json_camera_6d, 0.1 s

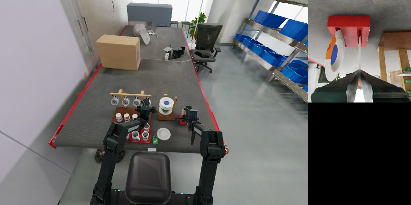R 260 120 1027, -2 -15 99, -100 -2 -2, 4. L -59 29 1011, 4 -47 88, -100 -7 1, 69. Camera 930, 3 -69 -72
{"right": {"position": [0.260, 0.120, 1.027], "rotation": [-0.024, 0.989, 0.145, -1.000, -0.021, -0.023], "gripper": 0.004}, "left": {"position": [-0.059, 0.029, 1.011], "rotation": [-0.054, 0.879, 0.474, -0.998, -0.065, 0.008], "gripper": 0.069}}

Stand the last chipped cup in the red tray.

{"right": {"position": [0.260, 0.127, 1.033], "rotation": [-0.025, 0.990, 0.139, -1.000, -0.022, -0.023], "gripper": 0.000}, "left": {"position": [-0.060, 0.028, 1.020], "rotation": [-0.040, 0.886, 0.461, -0.999, -0.052, 0.013], "gripper": 0.070}}
